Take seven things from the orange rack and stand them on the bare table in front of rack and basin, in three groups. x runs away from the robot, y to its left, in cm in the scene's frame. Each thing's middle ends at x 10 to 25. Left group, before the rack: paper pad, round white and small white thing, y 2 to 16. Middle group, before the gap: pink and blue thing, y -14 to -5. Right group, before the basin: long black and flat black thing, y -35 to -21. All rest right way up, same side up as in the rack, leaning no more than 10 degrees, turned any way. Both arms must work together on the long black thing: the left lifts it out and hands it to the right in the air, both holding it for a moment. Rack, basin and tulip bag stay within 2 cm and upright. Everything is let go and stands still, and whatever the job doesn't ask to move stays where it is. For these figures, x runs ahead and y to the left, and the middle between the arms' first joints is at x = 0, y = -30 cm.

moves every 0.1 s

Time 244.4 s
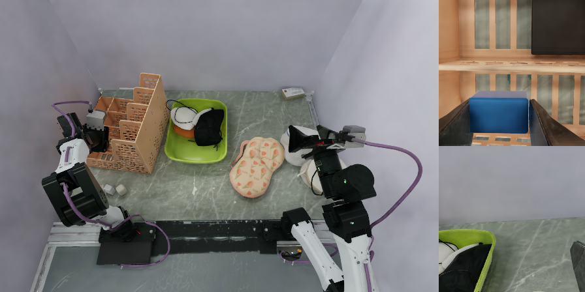C559 R567630345485480597596520519090 L388710376501573568599510488036

L500499503
L502501502
L502502501
hold
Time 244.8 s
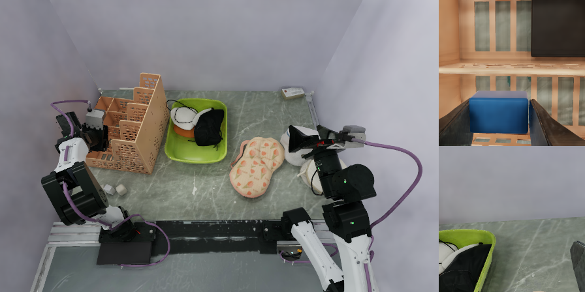C559 R567630345485480597596520519090 L388710376502573568599509488036

hold
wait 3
L501495492
L502489485501498500490
L505479471502496500490
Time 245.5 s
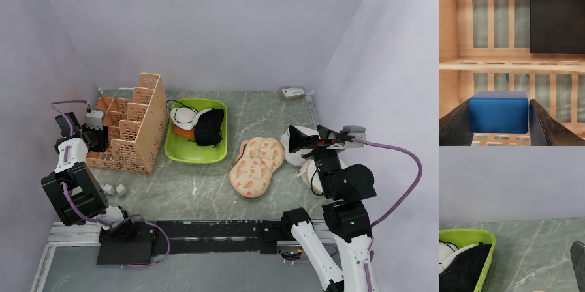C559 R567630345485480597596520519090 L388709375502573568599508489036

L508470460504495500490
L515466446504494499490
L521471436503493498490
L530484439500495498490
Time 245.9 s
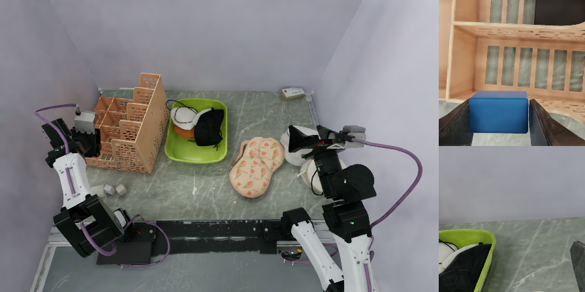C559 R567630345485480597596520519090 L389695364495566575599513495036

L536497446498498498490
L540506454496500497490
L530514465494500496490
L533518471493502498490
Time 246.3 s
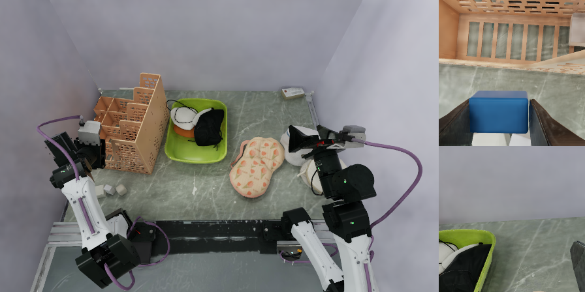C559 R567630345485480597596520519090 L400688350493562578599515496036

L535522474492503500490
L541525473492506502490
L530523475493503502490
L526522477494502503490
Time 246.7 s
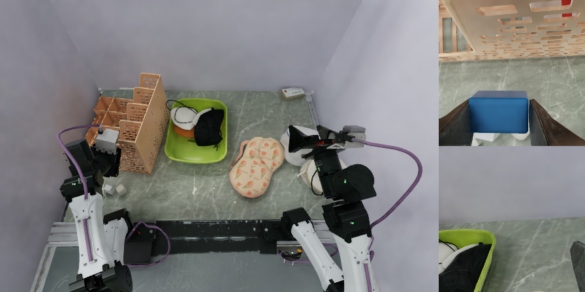C559 R567630345485480597596520519090 L413690345501563578597517485036

L526524479494502503490
L533530480493505503490
L520524484495501502490
L516524486497500502490
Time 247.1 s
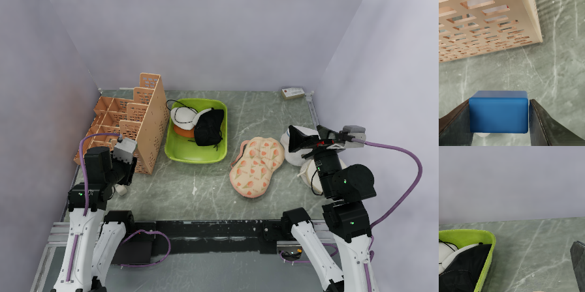C559 R567630345485480597596520519090 L426694340512565575594517470036

L515526489498499502490
L524528489499504502490
L527529494499505501490
L523530501499501500490
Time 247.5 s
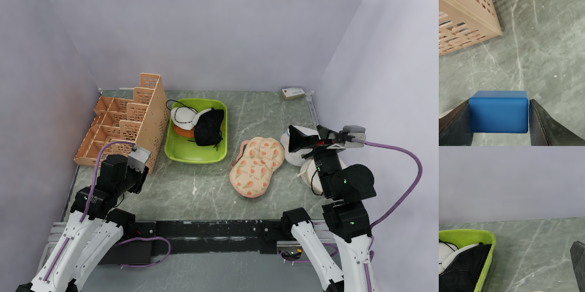C559 R567630345485480597596520519090 L436702336521567571590515458036

L524531507500500499490
L519524509501499499490
L520524515501499498490
L521524521500498496490
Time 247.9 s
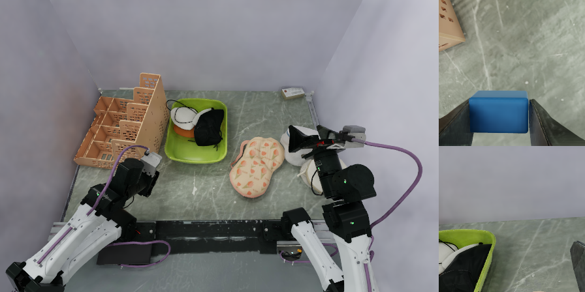C559 R567630345485480597596520519090 L444709336526570566587512453036

L526530524498500496490
L523525520499501496490
L523526519500502495490
L521526518502502493490
